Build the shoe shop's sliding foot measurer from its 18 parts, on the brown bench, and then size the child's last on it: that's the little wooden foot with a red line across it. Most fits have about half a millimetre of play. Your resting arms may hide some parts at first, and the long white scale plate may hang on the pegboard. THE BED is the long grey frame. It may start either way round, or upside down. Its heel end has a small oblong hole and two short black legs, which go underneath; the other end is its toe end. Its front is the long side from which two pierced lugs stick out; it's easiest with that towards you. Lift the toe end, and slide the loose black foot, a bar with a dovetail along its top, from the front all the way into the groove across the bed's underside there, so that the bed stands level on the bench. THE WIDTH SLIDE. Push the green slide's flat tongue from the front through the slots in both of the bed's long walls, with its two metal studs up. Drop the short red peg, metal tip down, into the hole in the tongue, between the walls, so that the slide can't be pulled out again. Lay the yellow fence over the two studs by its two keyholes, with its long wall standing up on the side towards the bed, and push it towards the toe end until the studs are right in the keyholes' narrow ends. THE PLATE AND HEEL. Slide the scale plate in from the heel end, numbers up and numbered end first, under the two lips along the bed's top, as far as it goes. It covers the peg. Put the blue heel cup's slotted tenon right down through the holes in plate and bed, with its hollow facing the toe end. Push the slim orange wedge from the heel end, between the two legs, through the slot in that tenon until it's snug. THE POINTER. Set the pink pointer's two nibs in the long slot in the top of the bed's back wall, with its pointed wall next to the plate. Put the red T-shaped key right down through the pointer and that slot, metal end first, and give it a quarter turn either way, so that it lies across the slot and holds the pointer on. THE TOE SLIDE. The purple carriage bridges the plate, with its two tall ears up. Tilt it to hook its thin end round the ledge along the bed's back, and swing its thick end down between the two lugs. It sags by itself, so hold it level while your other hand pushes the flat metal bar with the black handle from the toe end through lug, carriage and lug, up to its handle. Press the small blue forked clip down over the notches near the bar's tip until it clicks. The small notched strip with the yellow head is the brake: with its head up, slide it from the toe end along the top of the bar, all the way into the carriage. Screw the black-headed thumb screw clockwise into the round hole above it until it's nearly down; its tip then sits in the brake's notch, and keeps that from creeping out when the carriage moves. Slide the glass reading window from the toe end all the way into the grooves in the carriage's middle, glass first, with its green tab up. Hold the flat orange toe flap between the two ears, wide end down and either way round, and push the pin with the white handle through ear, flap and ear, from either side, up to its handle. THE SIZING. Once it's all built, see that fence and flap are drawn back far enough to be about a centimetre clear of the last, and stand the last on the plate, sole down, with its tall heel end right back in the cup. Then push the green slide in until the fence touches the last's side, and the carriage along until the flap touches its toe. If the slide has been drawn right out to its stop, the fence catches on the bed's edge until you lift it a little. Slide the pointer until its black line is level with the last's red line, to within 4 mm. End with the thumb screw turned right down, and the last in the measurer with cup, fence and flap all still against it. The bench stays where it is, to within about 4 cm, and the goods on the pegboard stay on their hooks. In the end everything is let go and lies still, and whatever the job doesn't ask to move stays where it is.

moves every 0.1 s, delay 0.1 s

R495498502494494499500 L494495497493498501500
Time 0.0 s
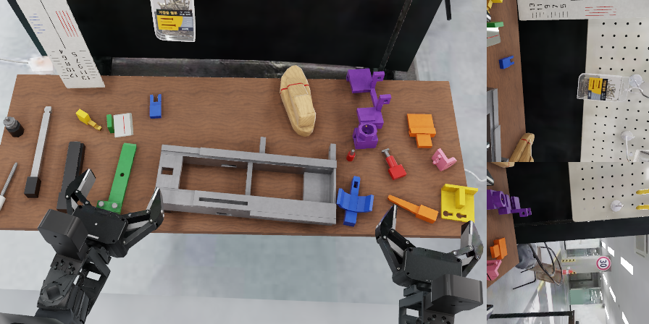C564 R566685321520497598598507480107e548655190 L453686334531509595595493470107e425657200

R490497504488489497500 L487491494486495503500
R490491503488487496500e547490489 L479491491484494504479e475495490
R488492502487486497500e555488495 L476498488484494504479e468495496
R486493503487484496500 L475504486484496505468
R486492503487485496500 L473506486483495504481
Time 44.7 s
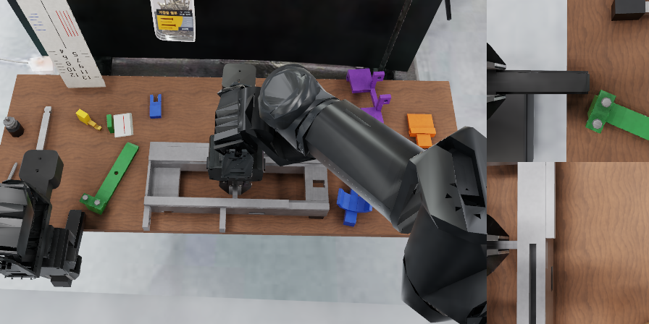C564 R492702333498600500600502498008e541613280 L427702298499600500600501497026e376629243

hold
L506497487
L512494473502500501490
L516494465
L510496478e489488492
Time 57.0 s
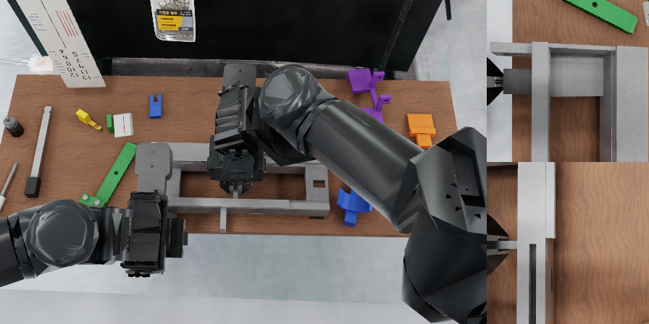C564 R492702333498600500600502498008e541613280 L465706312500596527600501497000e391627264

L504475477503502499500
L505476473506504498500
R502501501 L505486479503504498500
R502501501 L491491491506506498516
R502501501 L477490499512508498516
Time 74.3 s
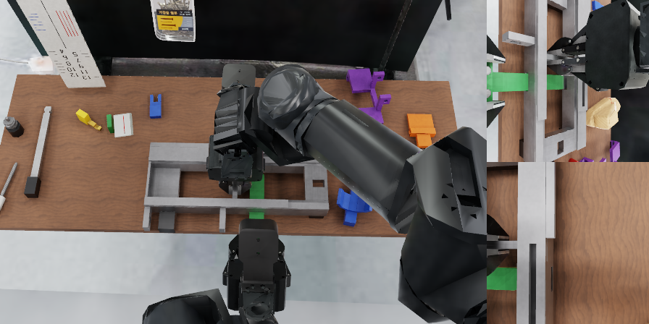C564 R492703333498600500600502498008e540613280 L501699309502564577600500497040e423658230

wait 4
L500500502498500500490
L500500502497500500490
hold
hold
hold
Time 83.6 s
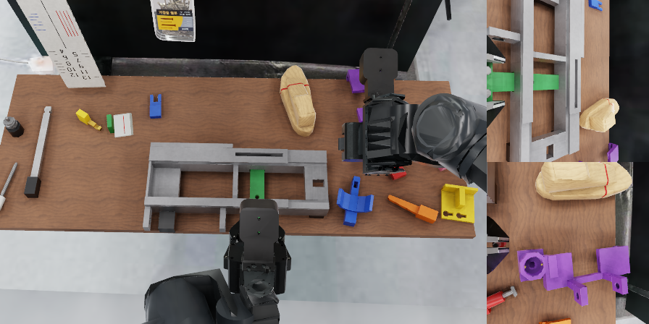C564 R543700349501594535600500498006e582613269 L501699315502565576600500497040e424657236

R499497502
R498497502
R498498502
R499498501
R499498501
R499498501
R499498501
R499498501
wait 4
L500501502
L500501504
L500501503499500500515
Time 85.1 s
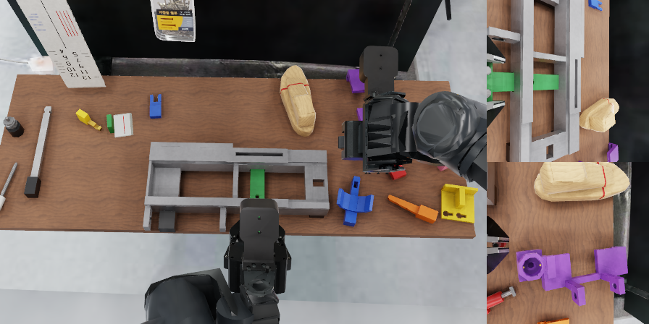C564 R543700349500594535600500498006e582612269 L501699315502565576600500497040e424657236

L499501502499500501515
L499501501500500501513
L500498501
L500498501
L501498501
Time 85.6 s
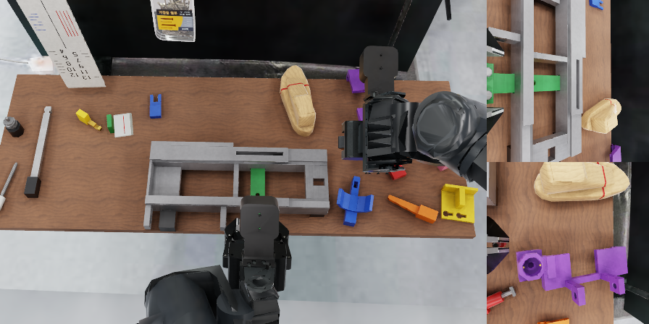C564 R543700349500594535600500498005e583612268 L501699315502566575600501497053e424657236

L501498501
L501498501
L500498501
R491483493500500502495 L500485492
R482466485499500505495 L501473483
R478470485499500512495 L501474483499501494500
R480482486500500517495 L499480487498502490500
R482492483499501519495 L492486494497502487500
R482495481498501519495 L491490498496503483500
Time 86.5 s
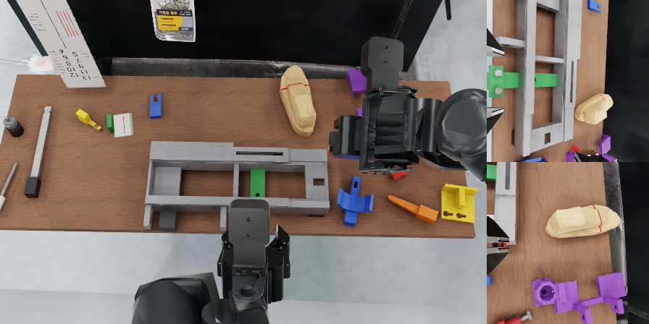C564 R532688343482592535598520499005e590611264 L501689309510568573599491495053e419657233

R483496482497501519495 L487493502495502482500
R482497482497500519495 L485493503495502483500
R483497483498501519495 L484493505496502483493
R482497482498501519495e509513482 L484493505496502483493
R483498482498501519495e507514482 L482494505496502483492
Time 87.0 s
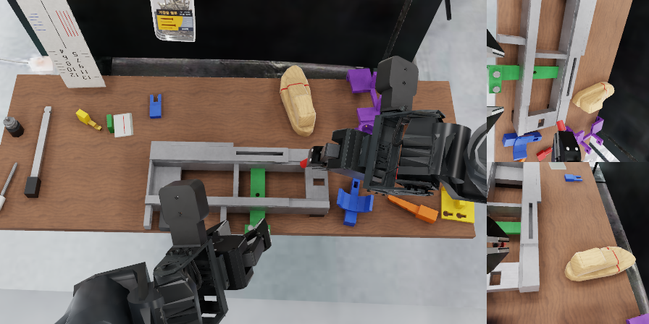C564 R521683336450580534584553497005e596614256 L497685310537567564590458491050e405654229

R482499482497500519495 L482494506496502483495
R483499483497500519495 L481495506495502484494
R483499484497501519495 L481495506495502484500
R484500485497501519495 L481495506495502484494
R483499485497501519495 L481496506495502484500
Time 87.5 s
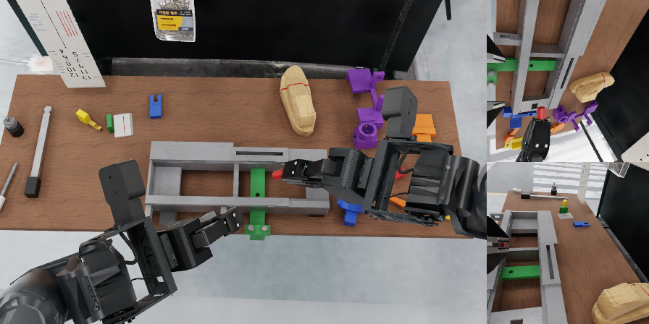C564 R511679329425558533560580496005e598619249 L490681313561557555571430492040e393649227

R483500486497501519495 L481496507496502484494
R482500486498501519495 L481497506495502484500
R482501487497501519495 L482498506495503484494
R482501488497500519496 L483497507495503484495
R481501490497500519496 L484496508495502484500
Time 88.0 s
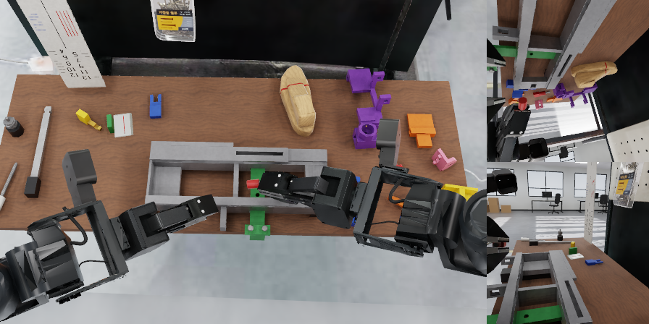C564 R502676323410528533527596495005e596625246 L482678316580539545545411497032e386645227

R480501491498500519496e481523496 L486496508496502484500
R480502493498500514496e480521498 L489498506497502487500
R482503497497501509496 L492499505497501492500
R485501499499500507496 L496499504498501494500
R488501499499500506496 L498498503499501495500
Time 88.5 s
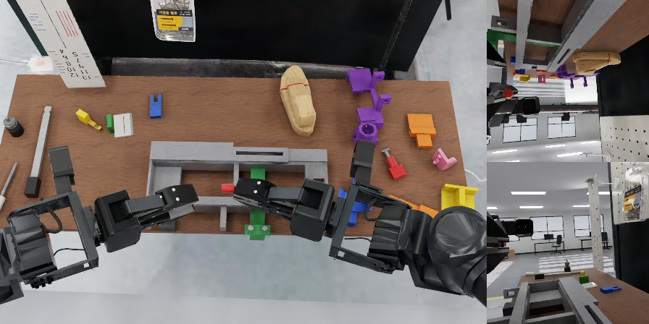C564 R493675321406504533502600493005e588633246 L477676318589522540522403503030e385643230

R490503499499500504496 L499499502499501496500
R491503498499500504496 L499499501499501496500
R494503497
R497504497 L502499502498502494500
R499503498 L504498504497503490500
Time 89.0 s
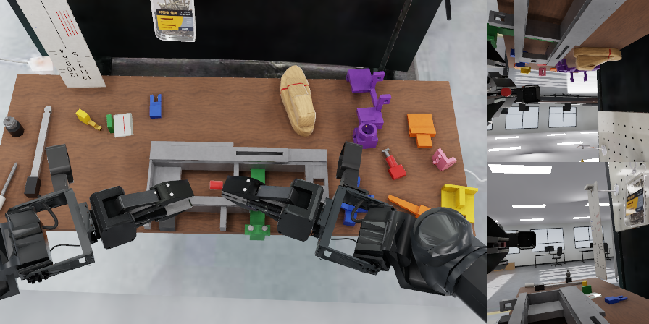C564 R490675322406498533495600493005e585635247 L477675319591515538514401505030e386643232

R498503498 L504499507497502490500
R498503498 L503500504499501495500
R499503498
R499503498
R499503498
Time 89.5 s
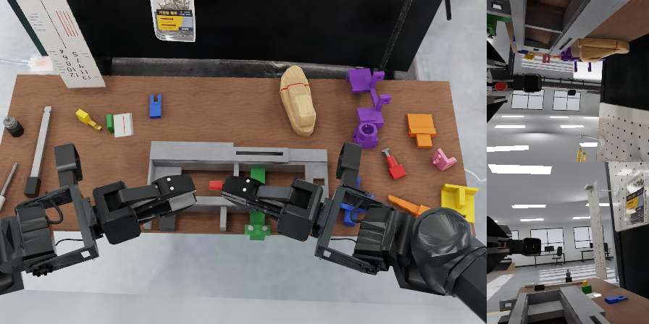C564 R489675322406498533495600493005e584636247 L478675321593507536504400508030e389644236

R499503498
R499503498
R499503498
R499502498
R500501499
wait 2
L506499503
L512499505
L512500506
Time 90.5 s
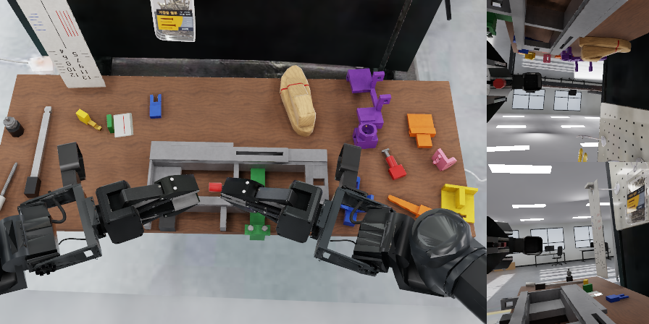C564 R489675321406498533495600492005e584636247 L480675321593507535504400508030e390645237

L509501505
L507501505
L506501504
L505501504
L505501504
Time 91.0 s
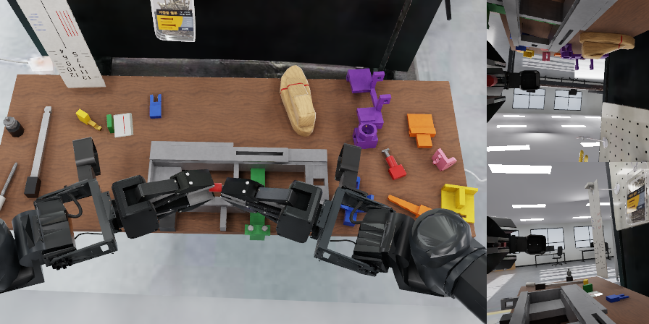C564 R489675321406498533495600492005e584636247 L484675323593507535504400508030e393646238

L506502504
L503502503
L500501502500499501470
L499501501500499501470
L499501500500500500483
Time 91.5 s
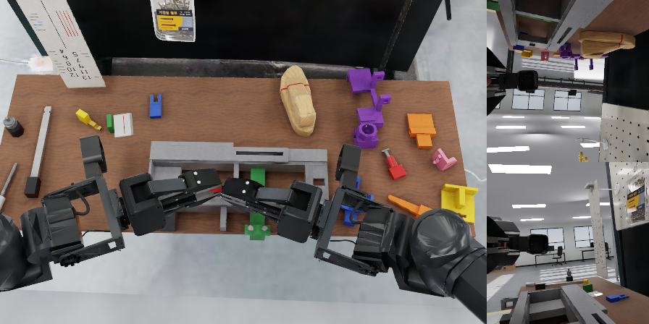C564 R489675321406498533495600492005e584636247 L486675324593507536505400508015e395647239

L499500500500500500490
L499500501500500500490
L499500501500500500490
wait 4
R500501500500500500518
R500501500500500500518
R500500500500500500514
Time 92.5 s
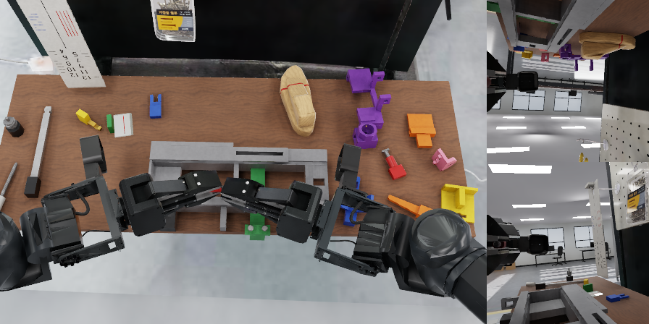C564 R489675321406498533495600492013e584636247 L486675324593507535505400508011e395647239

hold
hold
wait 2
R513499495
R528499491
R525502494
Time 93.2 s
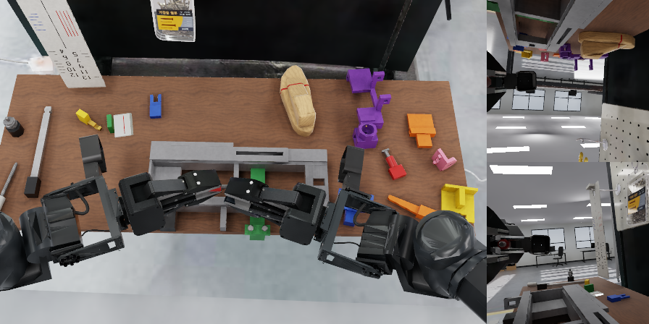C564 R492675320405498532495600492022e586635246 L486675324593507535505400508011e395647239

R516501499506497496500
R512499500512492493500
R515497506514491491500
R515497508514491490500
R514496508515491490500
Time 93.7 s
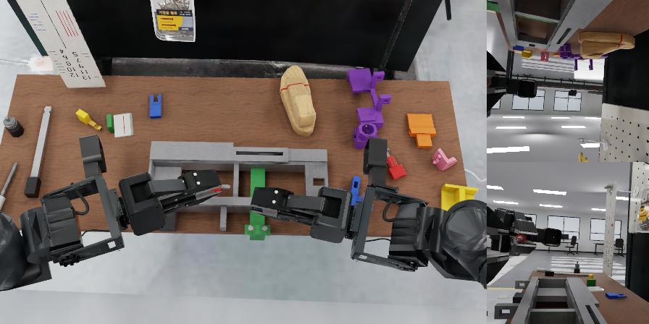C564 R500677318403505522507599508022e590630247 L486675324593507535505400508011e395647239

R515496509515491491500
R516497509514491491505
R516497509514491491505
R516497509515491491506
R516497510515491491500
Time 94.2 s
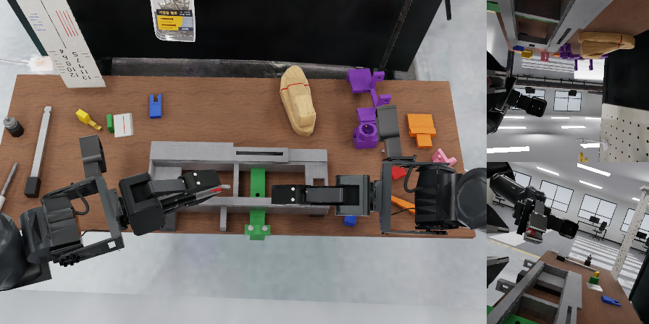C564 R508677320402519507520591535026e592623253 L486675324593507535505400508011e395647239

R516496510514490491500
R515496510514490491500
R516496511515491491500
R517497510515491491500
R516497509514491491506
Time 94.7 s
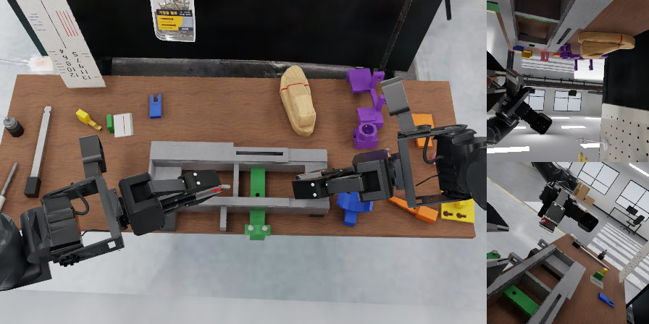C564 R516678323407536497527575561028e593617257 L486675324593507535505400508011e395647239

R516497509514491491506
R516497509514490491506
R516497508514490491500
R515497508515491491500e505494499
R516497508515491491500e505495498
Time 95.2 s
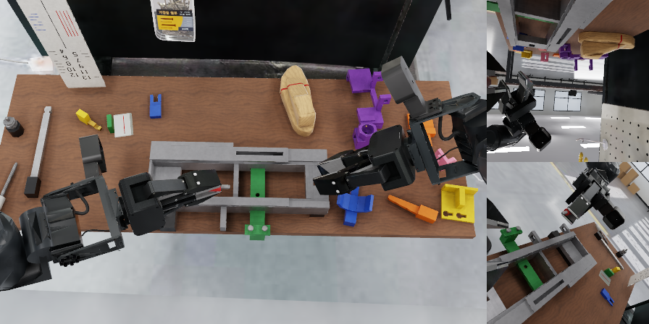C564 R525678327416554493526551582035e595612259 L486675324593507535505400508011e395647239

R514497508514491492500
R514498508513491491500
R514498507514490491500
R513498507513490491500
R508499504508495495500
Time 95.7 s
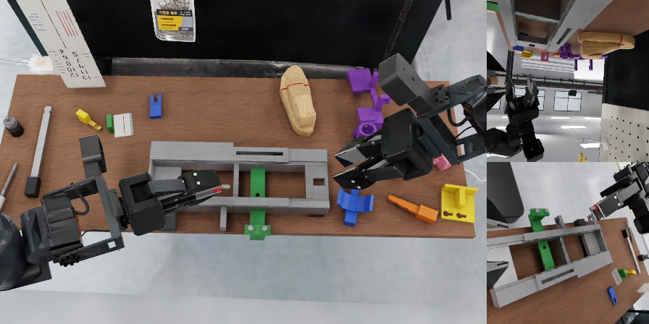C564 R532679330429570495517525595036e597609258 L486675324593507535505400508011e395647239

R506498504508495496500
R508500504509494494500
R508499504508494494500
R507500504508494494500
R506502504509495494500
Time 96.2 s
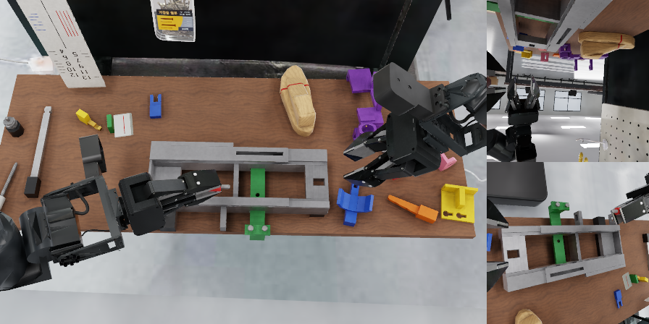C564 R536679331437578498508509599036e599607257 L486675324593507535505400508011e395647239

R505502504509495495500
R504501502505496497500
R503499501
R501498501
R501498501
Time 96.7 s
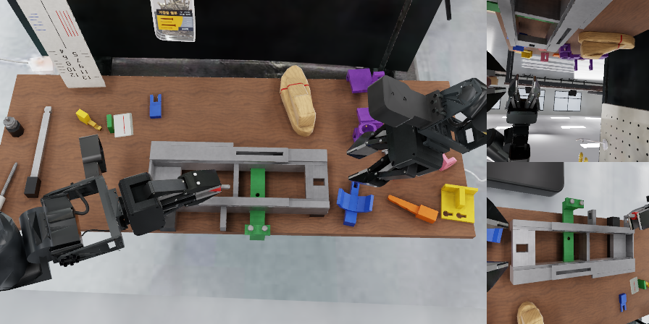C564 R538681332442581502502500600036e600606256 L486675324593507535505400508011e394647240

R501498501
R501499501
R501499501
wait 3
L501492500500500507490
L502484501500501514490
L504481501502502516490
L505488502502502517490
L506492503501502517490
L507494503501502518490
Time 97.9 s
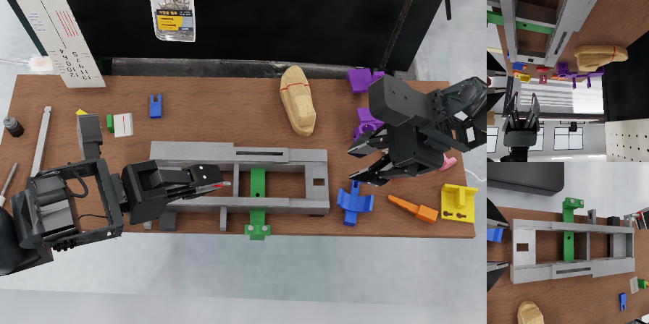C564 R538680332442581502502500600036e600606256 L487672325588533534532406508011e392645240

L508496503502502518490
L509497503502502517490
L509499503501502518490
L509499503501502518490
L510500504502502518490
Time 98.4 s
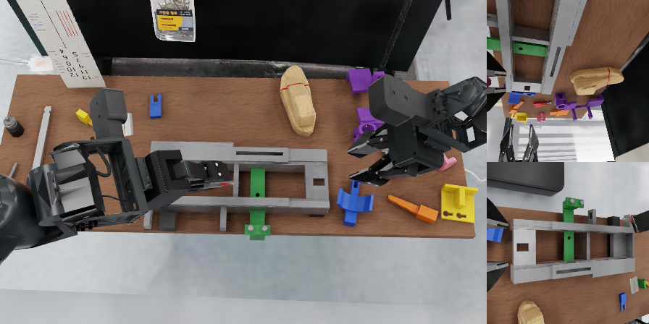C564 R538680332442581502502500600036e600606256 L489673326572561533563423506011e394643247

L511501504501503518490
L512501503501503517490
L510502505501502518490
L511505504501502518490
L512504505501502518490
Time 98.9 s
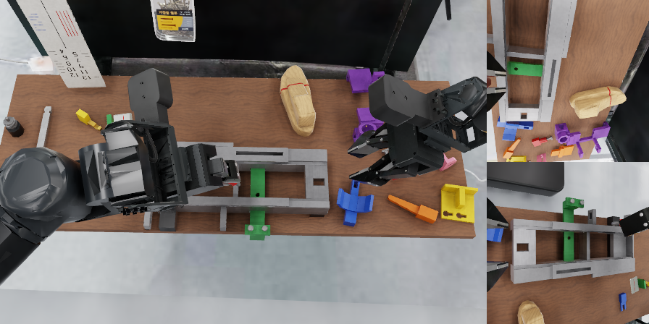C564 R538680332442581502502500600036e600606256 L492677327548582533586449503011e403641258

L511506505501502518490
L511506506501503518490
L511508505501503518490
L512508505501502518490
L512513505500502519490e526482525
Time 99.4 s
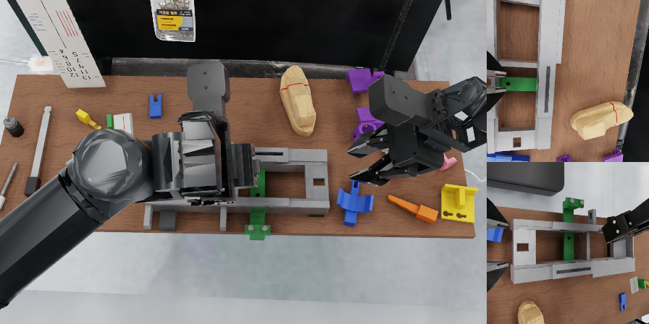C564 R538680332442581502502500600036e600606256 L496681330518593533598481500011e416638267

L513516506500503518490e527478526
L508517507502502511490
L506517504501501504490
L503517501
L503513501e500493506
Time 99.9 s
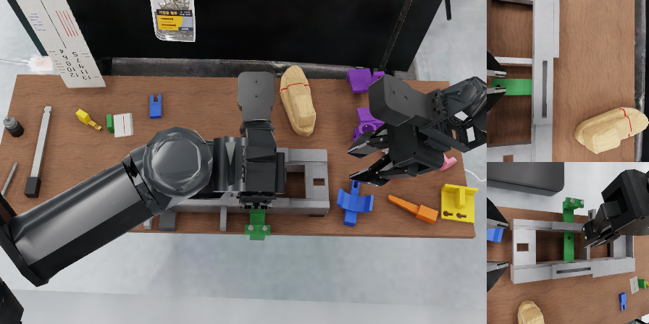C564 R538680332442581502502500600036e600606256 L500690332501594534600500498011e427633274

L503510501e497491507
L500507503
L501506502
L502506501
L503506501
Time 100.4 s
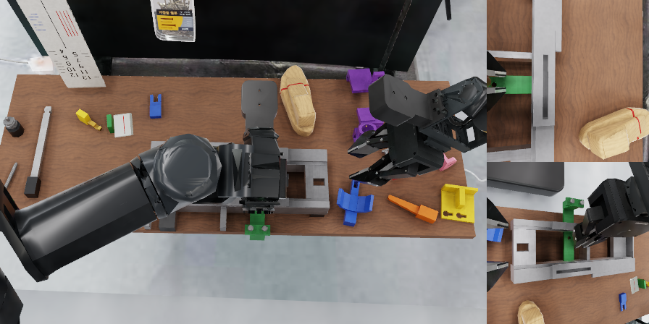C564 R538680332442581502502500600036e600606256 L501695332500594534600500498011e427631276

L503507501e499493506
L502504500e497491507
L498499502
L500498502
hold
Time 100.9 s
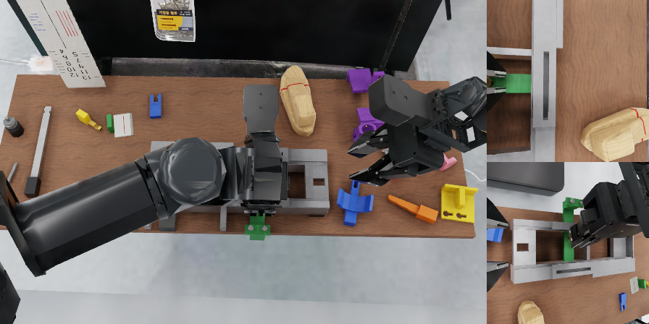C564 R538680332442581502502500600036e600606256 L501697332500594533600501498011e427630277

L501499501
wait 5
L502501500
L502503500
L501502500
hold
hold
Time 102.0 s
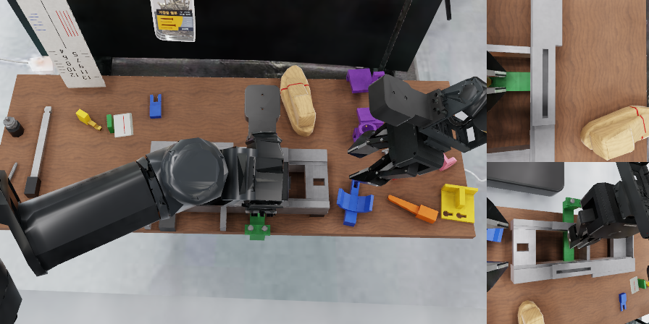C564 R538680332442581502502500600036e600606256 L502698332501594534600500497011e428629277

hold
L500502500
L500504500
L500504500
L500504499
L500504499
L500504499e498494504
L500505499e499494504
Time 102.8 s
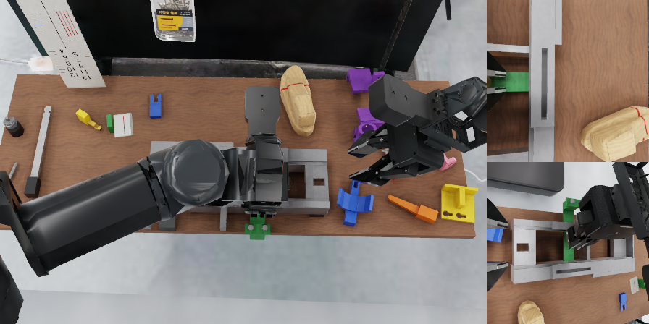C564 R538680332442581502502500600036e600606256 L502700332501594534600500498011e428629277

L500505500
L500503500
hold
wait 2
L500501500500499499514
L500501500500499499511
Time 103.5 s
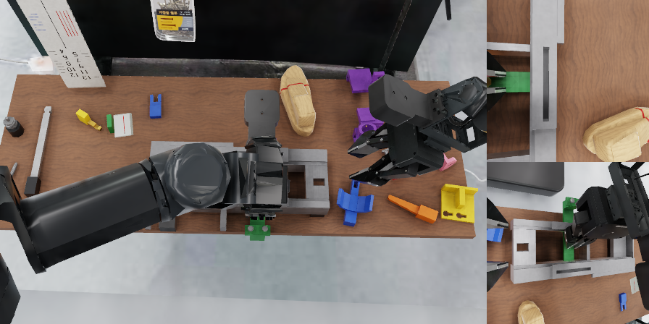C564 R538680332442581502502500600036e600606256 L502701332501594534600500498012e428628278

L500500499500500500508
hold
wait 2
L500484502
L500468503
L496466508506500499500
